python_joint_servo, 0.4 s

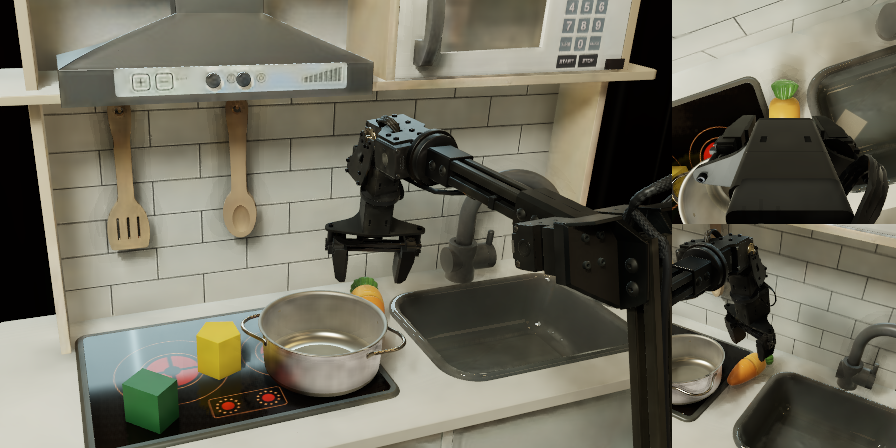R joints 5 18 -17 -6 76 24, 404 20 65, 23 -6 -97, -32 -95 -2, 51. Camera -207 318 396, 85 -36 -39, -38 -93 3
arm.servo_j([0.086, 0.306, -0.303, -0.101, 1.334, 0.426])
arm.gripper.move(0.051)

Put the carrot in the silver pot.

arm.servo_j([0.080, 0.313, -0.306, -0.102, 1.333, 0.422])
